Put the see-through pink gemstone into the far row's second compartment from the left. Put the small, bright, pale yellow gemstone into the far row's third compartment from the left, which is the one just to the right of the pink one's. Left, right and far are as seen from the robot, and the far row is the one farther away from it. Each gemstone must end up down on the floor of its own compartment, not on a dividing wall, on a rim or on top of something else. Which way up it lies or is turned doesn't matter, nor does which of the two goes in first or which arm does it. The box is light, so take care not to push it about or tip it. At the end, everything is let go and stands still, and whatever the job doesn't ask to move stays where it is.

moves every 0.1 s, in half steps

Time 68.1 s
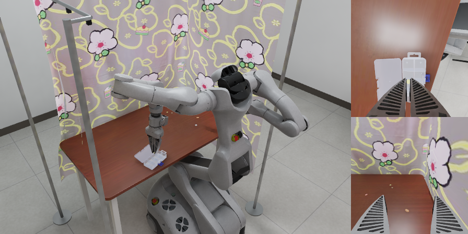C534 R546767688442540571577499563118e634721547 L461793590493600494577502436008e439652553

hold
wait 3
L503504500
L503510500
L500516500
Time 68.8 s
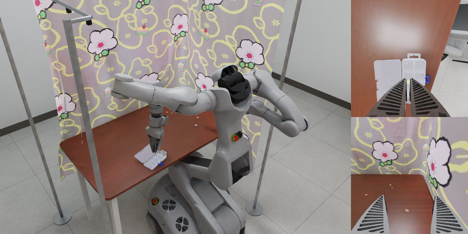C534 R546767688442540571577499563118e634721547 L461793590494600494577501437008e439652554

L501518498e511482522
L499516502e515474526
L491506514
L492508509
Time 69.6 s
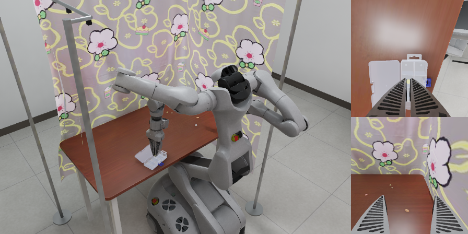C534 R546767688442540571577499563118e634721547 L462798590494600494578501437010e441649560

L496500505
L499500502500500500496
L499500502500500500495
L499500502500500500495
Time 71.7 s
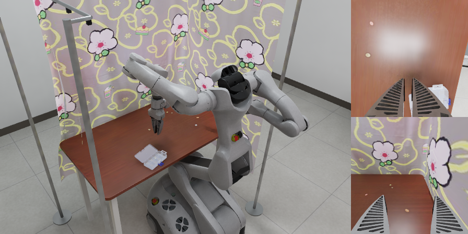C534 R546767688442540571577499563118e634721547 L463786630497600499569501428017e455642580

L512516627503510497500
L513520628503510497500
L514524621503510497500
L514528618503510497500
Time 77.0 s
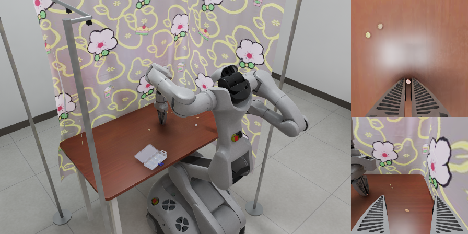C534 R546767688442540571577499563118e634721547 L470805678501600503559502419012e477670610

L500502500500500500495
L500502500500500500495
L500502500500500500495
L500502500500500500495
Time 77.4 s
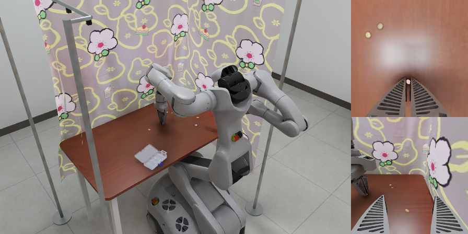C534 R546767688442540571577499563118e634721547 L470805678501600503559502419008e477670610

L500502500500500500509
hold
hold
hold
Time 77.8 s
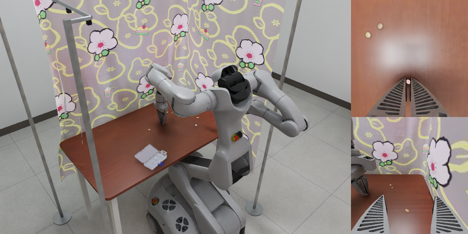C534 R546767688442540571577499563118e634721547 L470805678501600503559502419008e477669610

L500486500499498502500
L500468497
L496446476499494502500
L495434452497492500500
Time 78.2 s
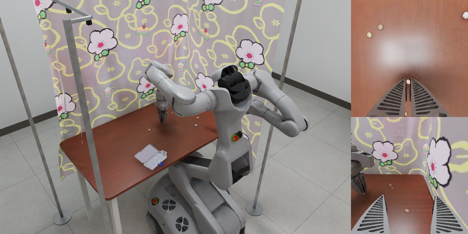C534 R546767688442540571577499563118e634721547 L470799675500600502560501420008e475664608

L481440417497490503500
L478448391497490503500
L476460369496490505500
L474468365496488505500e419460412
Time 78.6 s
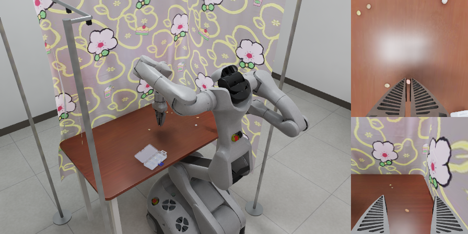C534 R546767688442540571577499563118e634721547 L467790652497600500565502424008e462652595

L475478357495488503500e425472409
L475486355495488503500
L478490357497488503500
L480492358497488503500
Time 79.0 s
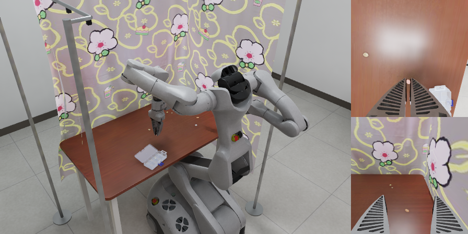C534 R546767688442540571577499563118e634721547 L463789627495600497570502428008e450648579

L479496363496490502500e471472413
L480498367495490503500e482470418
L487494396500492503500
L488500405500492503500
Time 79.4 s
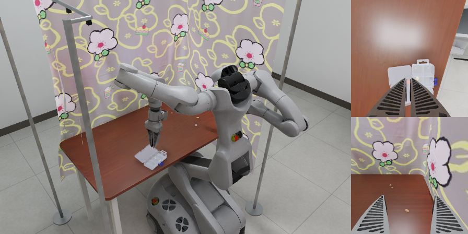C534 R546767688442540571577499563118e634721547 L458790597492599493574501433008e444645561

L489504419499492502500e493490442
L494506432497494500500e500486459
L494506466
L494510479502498501500
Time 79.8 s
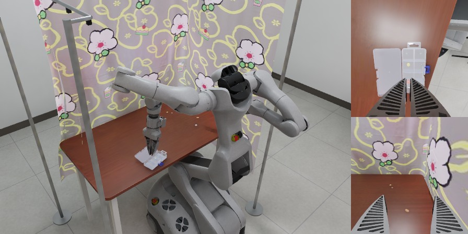C534 R546767688442540571577499563118e634721547 L457792585492599491577500436008e442645553

L498506490e504492498
Le507486504
L499494507
L500496503
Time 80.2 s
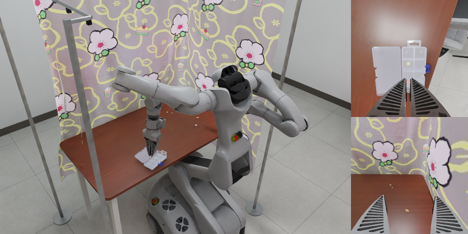C534 R546767688442540571577499563118e634721547 L456793584492599492577501436008e443644553

hold
hold
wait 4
L500508500
L499514502
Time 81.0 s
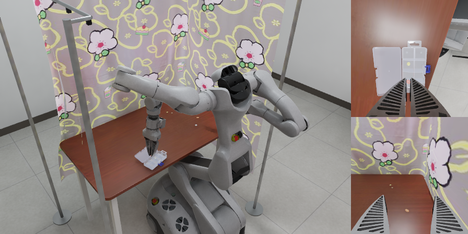C534 R546767688442540571577499563118e634721547 L456793584492599492577501436008e443644554

L500514500
L498514499e506494518
L497514500e507494519
L495510509
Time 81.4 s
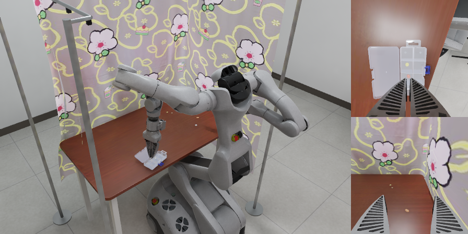C534 R546767688442540571577499563118e634721547 L457795583493599491577500437007e443644556

L495508506
L499512502
L499514502
L499510502502502501514
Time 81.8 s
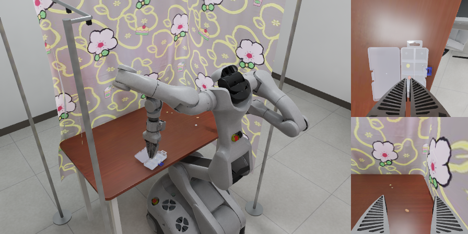C534 R546767688442540571577499563118e634721547 L457797584492599491577500437007e443645558

L497504500
L500502500502500501496
L499502502500500500495
hold
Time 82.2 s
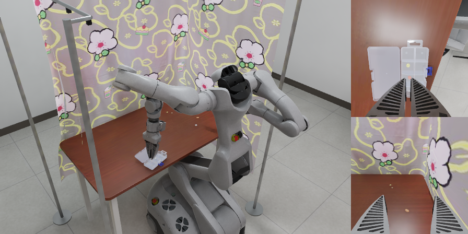C534 R546767688442540571577499563118e634721547 L457797583492599491577501437012e443645558

hold
hold
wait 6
L500488500
L500476500
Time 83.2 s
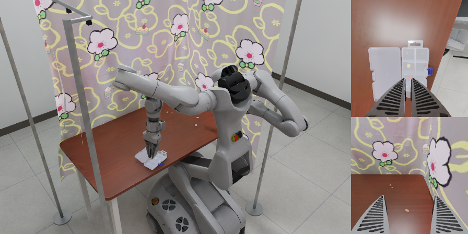C534 R546767688442540571577499563118e634721547 L456796584492599492577501436013e443644557

L498454499
L498440496
L497432495502500501540
L495428493502500501540e533442454
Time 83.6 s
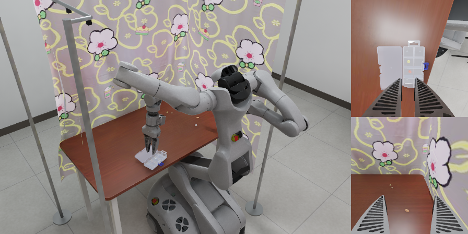C534 R546767688442540571577499563118e634721547 L456785583492599492577501436040e446637550

L494438492500500500529e535446461
L488446498502500501511
L491462495502500501506
L492472494
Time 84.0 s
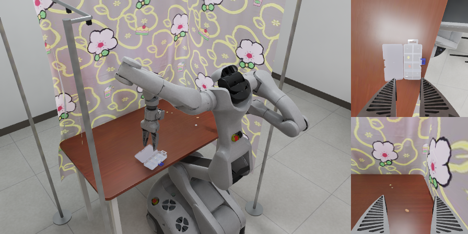C534 R546767688442540571577499563118e634721547 L455776582492599492577501436060e451630544

L497486495e515482494
L498494496e513486503
L500496500
L503498497
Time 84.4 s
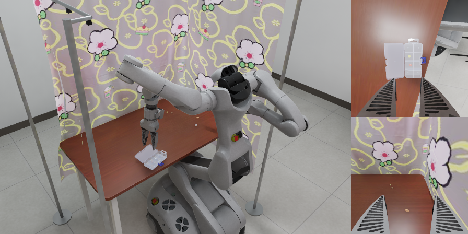C534 R546767688442540571577499563118e634721547 L454775582491599492577502436060e453628543

L503498497
L503498497
hold
L503500497
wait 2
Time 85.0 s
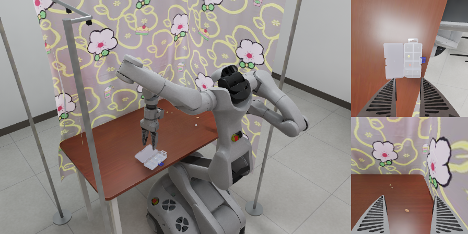C534 R546767688442540571577499563118e634721547 L454775581492599492577501436060e453628543

hold
hold
hold
hold
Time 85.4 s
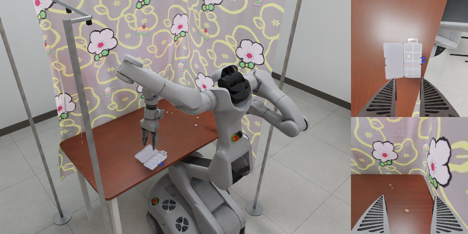C534 R546767688442540571577499563118e634721547 L455775581492599492577501436060e453628543

hold
hold
hold
hold
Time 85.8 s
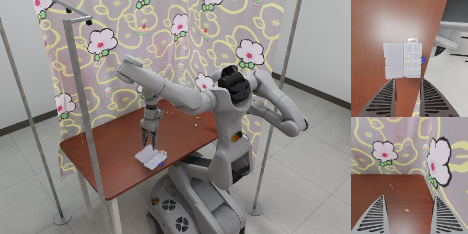C534 R546767688442540571577499563118e634721547 L455775581492599492577501436060e453628543

hold
hold
hold
hold
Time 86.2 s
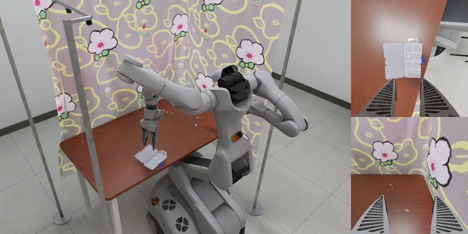C534 R546767688442540571577499563118e634721547 L455775581492599492577501436060e453628543

done
